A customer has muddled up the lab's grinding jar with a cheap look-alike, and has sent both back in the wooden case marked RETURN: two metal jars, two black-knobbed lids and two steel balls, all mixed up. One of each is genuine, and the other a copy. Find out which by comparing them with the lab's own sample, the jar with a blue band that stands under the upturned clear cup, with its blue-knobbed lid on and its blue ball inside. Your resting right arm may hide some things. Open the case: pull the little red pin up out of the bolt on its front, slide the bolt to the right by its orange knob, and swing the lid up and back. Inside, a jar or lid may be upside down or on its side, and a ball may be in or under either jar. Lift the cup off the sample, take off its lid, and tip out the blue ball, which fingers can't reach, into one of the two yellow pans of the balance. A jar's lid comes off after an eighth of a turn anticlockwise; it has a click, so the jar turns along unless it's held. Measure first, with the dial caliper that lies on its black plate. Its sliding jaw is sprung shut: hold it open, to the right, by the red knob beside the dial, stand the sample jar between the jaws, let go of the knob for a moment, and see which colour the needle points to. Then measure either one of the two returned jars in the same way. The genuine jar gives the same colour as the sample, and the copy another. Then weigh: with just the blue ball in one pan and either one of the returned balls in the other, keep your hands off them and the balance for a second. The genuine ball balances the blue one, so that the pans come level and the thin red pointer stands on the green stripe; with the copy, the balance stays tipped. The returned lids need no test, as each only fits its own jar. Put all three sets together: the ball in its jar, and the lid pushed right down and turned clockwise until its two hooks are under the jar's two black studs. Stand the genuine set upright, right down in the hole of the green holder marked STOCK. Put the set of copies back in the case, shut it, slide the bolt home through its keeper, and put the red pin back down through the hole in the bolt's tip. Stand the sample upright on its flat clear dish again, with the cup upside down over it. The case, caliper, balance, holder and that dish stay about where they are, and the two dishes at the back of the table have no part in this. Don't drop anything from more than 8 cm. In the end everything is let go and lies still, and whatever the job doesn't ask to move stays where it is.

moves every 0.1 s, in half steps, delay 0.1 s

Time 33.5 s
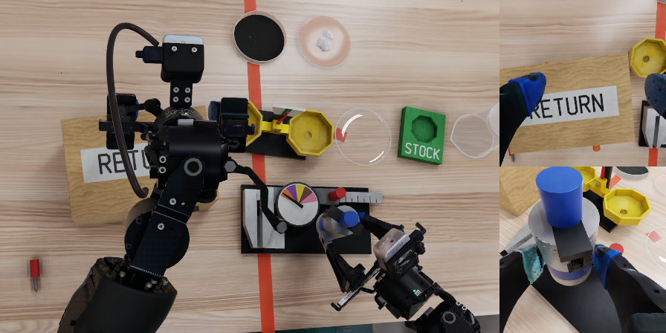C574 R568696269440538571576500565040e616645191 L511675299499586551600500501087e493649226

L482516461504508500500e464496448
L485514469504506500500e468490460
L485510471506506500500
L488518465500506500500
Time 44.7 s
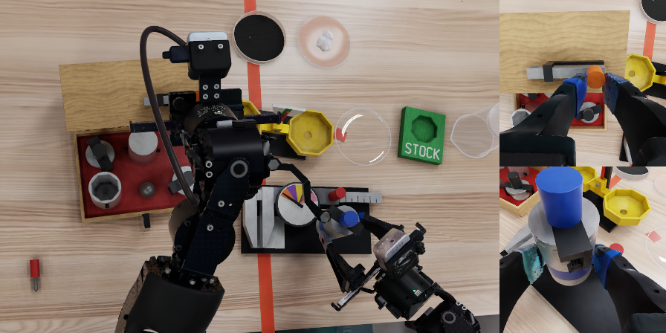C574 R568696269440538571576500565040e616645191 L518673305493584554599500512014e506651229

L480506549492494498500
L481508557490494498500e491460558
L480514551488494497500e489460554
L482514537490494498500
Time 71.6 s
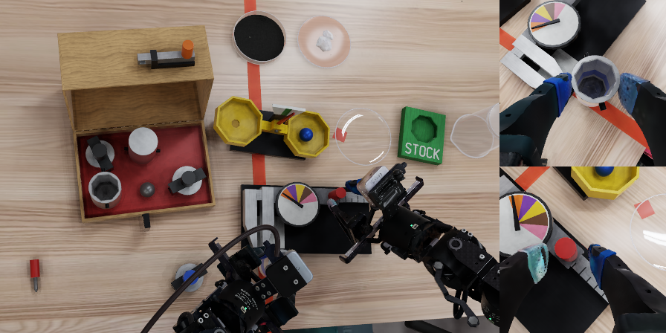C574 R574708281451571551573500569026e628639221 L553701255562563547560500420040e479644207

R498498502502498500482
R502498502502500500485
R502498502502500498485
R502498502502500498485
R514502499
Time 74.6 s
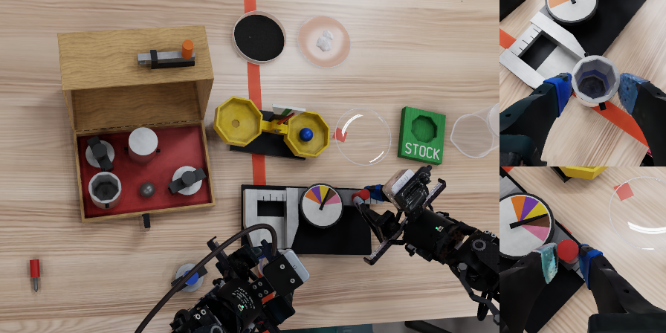C574 R583708280451570552572500569016e632635220 L553703256563563546559499420040e479645207

L500496540
L499498530
L501498528
L499498530
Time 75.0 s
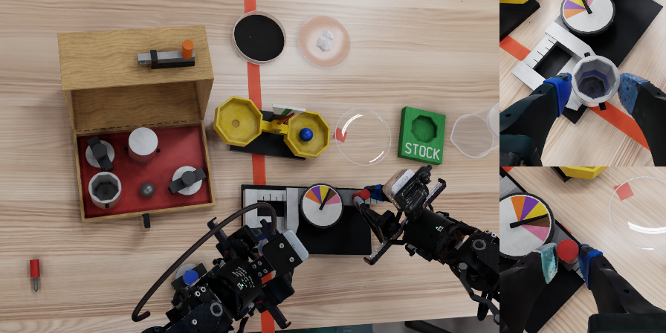C574 R583708280451570552572500569016e632635220 L553703262563562546559499420040e481646210

L497498528
L497498520
L497502514
L498506508
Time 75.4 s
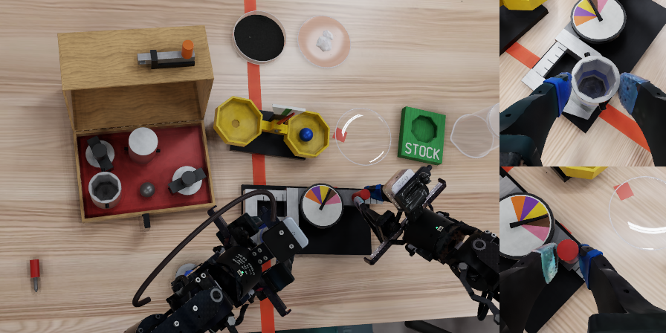C574 R583708280451570552572500569016e632635220 L553703265563562546560499420040e482646212

L498506506500498500516
L496504504498498502516
L496504504498498502514
L498500504
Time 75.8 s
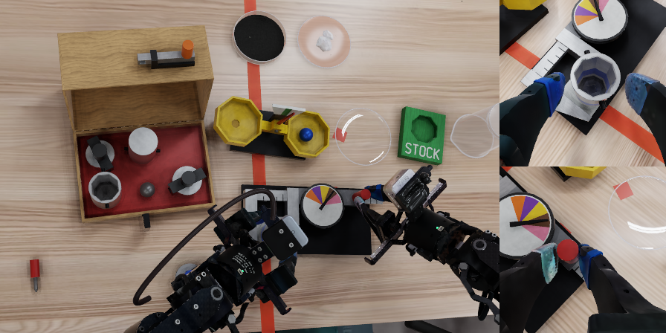C574 R583708280451570551572500569016e632635220 L553704266563562547560499420052e483647212

L498498506
L498500504
L498500504
R492498502
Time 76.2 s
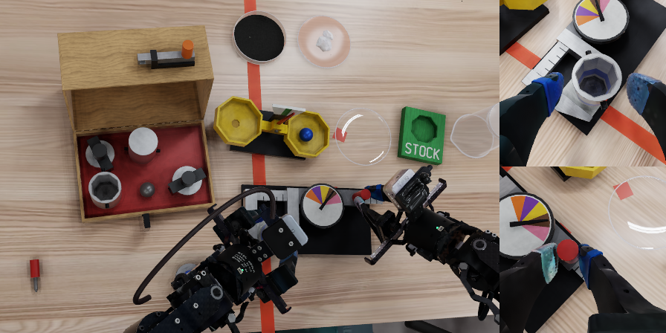C574 R583708280451570551572500569016e632635220 L553704266563562547560499420055e483647212

R488498503
R488498503
R494500502500500502514
R496500502500500502513
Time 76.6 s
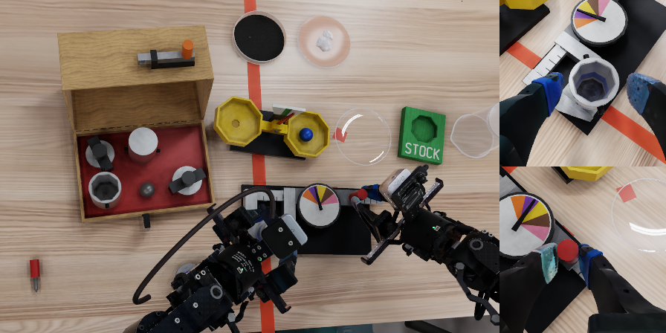C574 R582708280451570551572500569016e631636220 L553704266563562547560499420055e483647212

R496498502500500502510
R490494504
R490494504
R492494502
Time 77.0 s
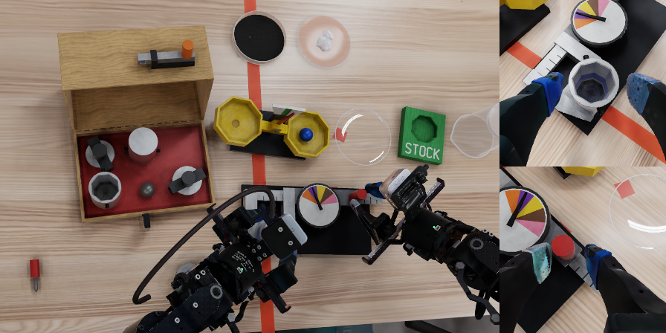C574 R583708281452571551572499569027e631636220 L553704266563562547560499420055e483647212

R494496500
R496498500
hold
hold
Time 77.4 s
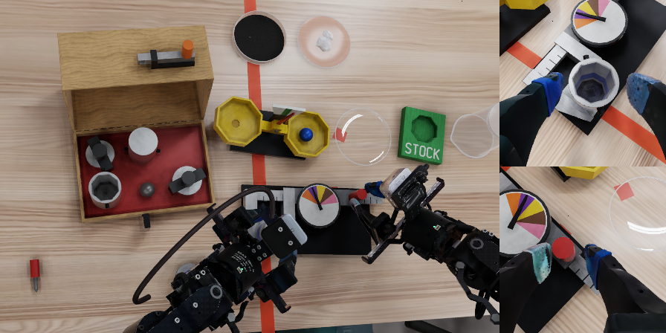C574 R583708281452571551572499569027e631636220 L553704266563562547560499420055e483647212

hold
hold
hold
hold
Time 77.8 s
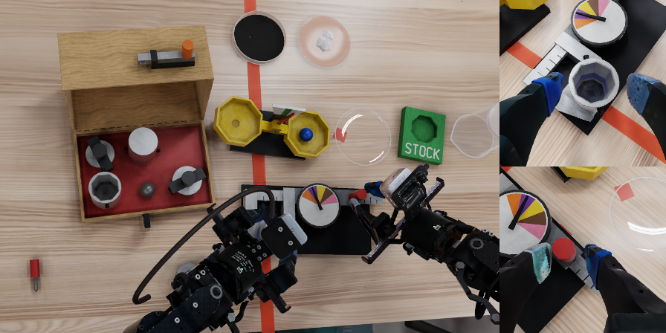C574 R583708281451571551572499569027e631636220 L553704266563562547560499420055e483647212

hold
hold
hold
hold
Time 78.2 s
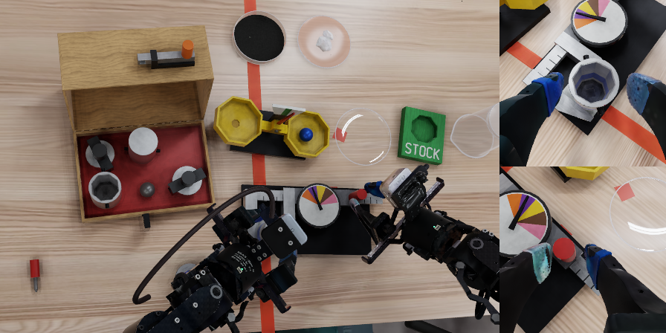C574 R583708281451571551572499569027e631636220 L553704266563562547560499420055e483647212

hold
R498498500 L498508500
R496498502 L496516500
R500500502500500500473 L496512498502502502460
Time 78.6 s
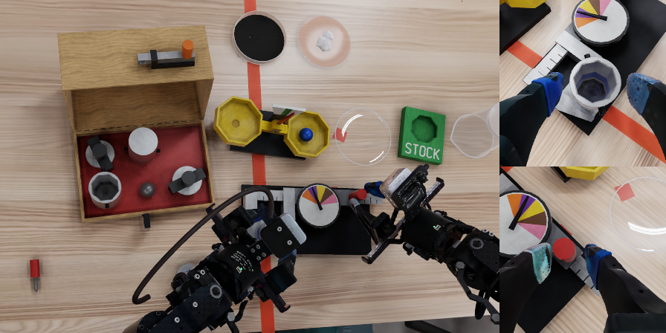C574 R583708281451571551572499569027e631636220 L553705266563562547561499421055e483647212

R500500500500500500473 L498506498502502502460
R502500502500502498485 L500500498502500500460
R502500502500502498485 L500500500500500500461
R504500504500502498485 L500500500500500500461
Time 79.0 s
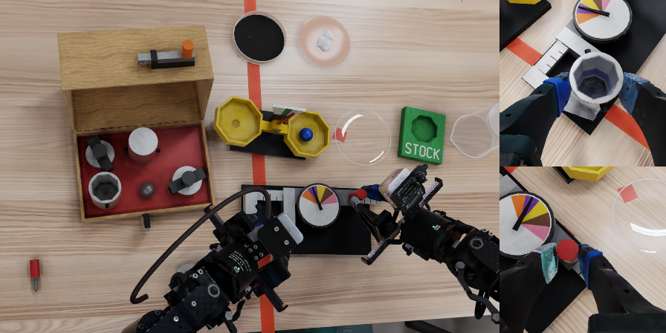C574 R582708280450571551571500570016e631636220 L552705266563562547561499420040e483647212

R504500502 L500502498500500500461
R508502500
R512502499
R512502495
R512502495
R512502497
R508502496
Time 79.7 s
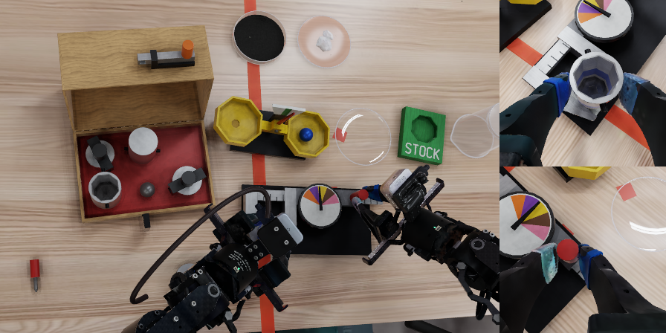C574 R583708280451571551572500570016e632636220 L552705266563562547561499421040e483647212

R506502496 L500492500
R506502496 L500484500
R506502496 L500464500
R508502496 L500448498
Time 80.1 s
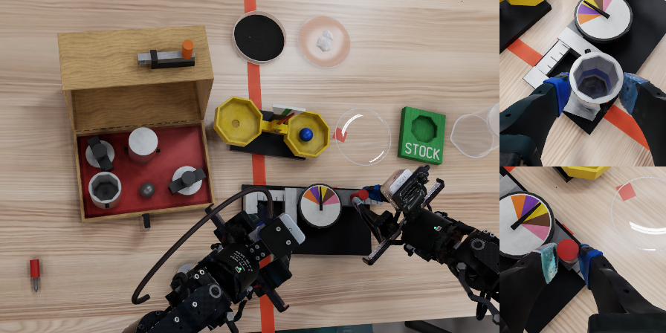C574 R583708280451570551572500570016e632636220 L553704266562563547560499420040e483647212

R506502496 L523454483502512498490
R504502498 L548468464502526498490
L554480458500528498490
L560486461500528498490
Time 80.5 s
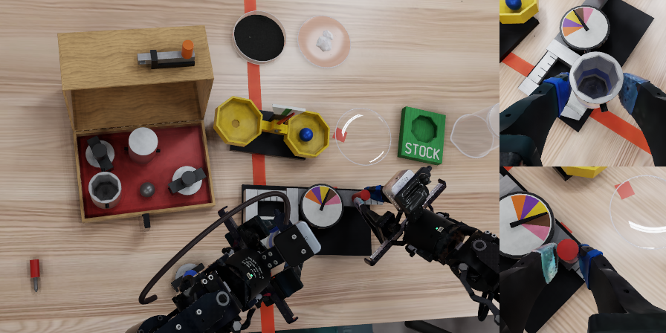C574 R583708280451570551572500569016e632635220 L557698262566563541553500415040e481645213

L562496459502532498490
L554500460500528498490
L546514464500524500490
L550524462502528500490
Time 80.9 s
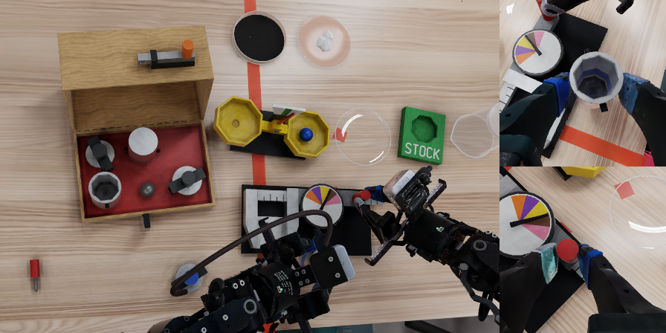C574 R583708280450570551572500569016e632635220 L567698254573562528536500407040e485648215

L550522462500528498490e538520502
L527528481500514498490e530516493
L508538498
L498536496
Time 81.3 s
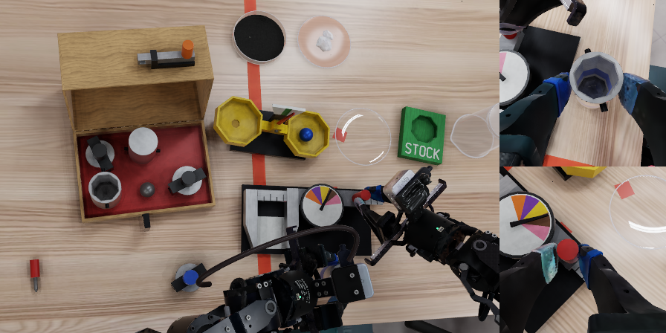C574 R583708280450570551572500570016e632635220 L575703250577561519524501403040e491651216

L500520494
L504504494498504498516
L504500494498504498516
L504498494498502500514
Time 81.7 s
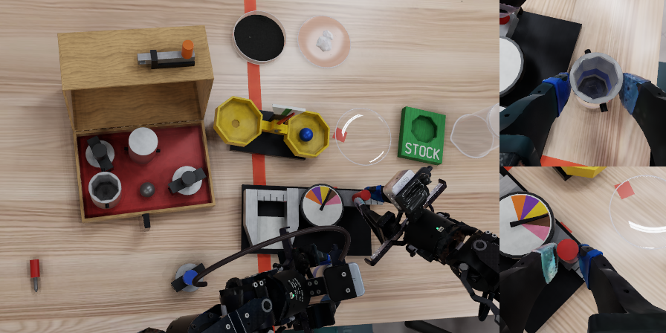C574 R583708280450570551572500570016e632635220 L574707250576562519524501403046e492651216

L502500494
L502498496
L502498496
L502500496
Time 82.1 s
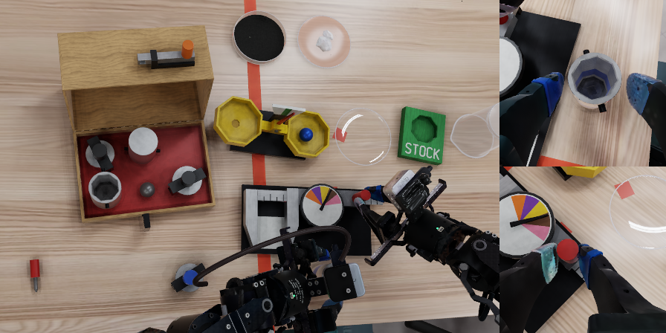C574 R583708280450570551572500570016e632635220 L574707249576562519524501403054e492651216

L494486496
L484474493
L472460493e467486478
L464456492e461482474
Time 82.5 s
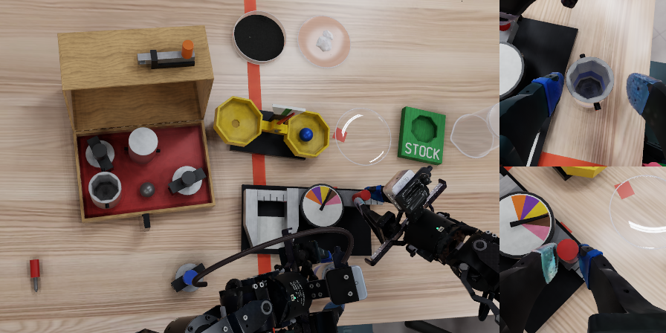C574 R583708280450570551572500570016e632635220 L573703248576562518522501402054e489650215

L454452504500490498507
L443456515500482500507
L449470518500484502500
L447484520498482500500
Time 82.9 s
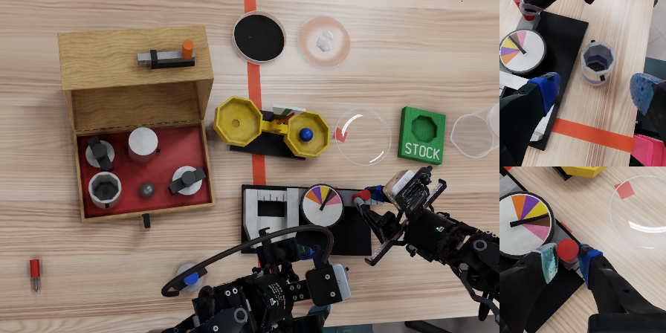C574 R583708280450570551572500570016e632635220 L564695249575562522528500404061e481646211

L435496523498478502500
L423502526498474504500
L453498516500484502500
L453498516500484502500
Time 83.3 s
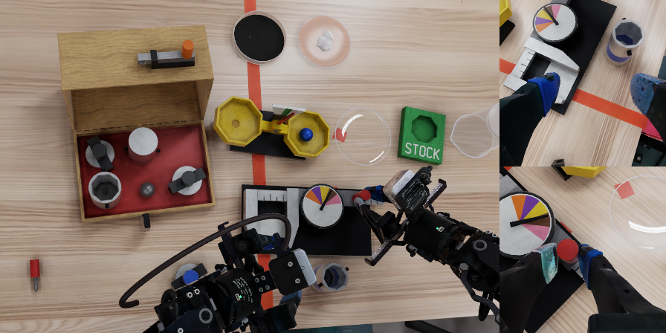C574 R583708280450570551572500570016e632635220 L552694253570564532541500409061e475641208

L441496521498480500500
L423502526498474504500
L451502518500484502500e489484483
L453500514500486502500
